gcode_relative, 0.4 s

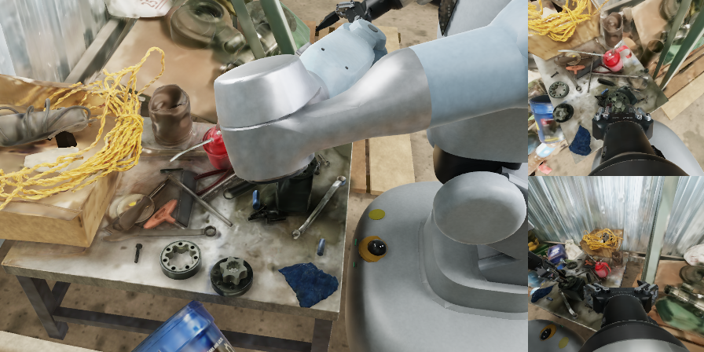R 300 -325 244, 78 22 -58, 27 -96 0, 104. L 313 -60 145, 28 -18 -94, -53 -85 1, 41. Camera 259 756 891, 11 -70 -70, -99 -15 0

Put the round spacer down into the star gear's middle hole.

T2 G91 G1 X1.0 Y-0.7 Z-2.0 A0.0 B-0.2 C0.0 S7.1
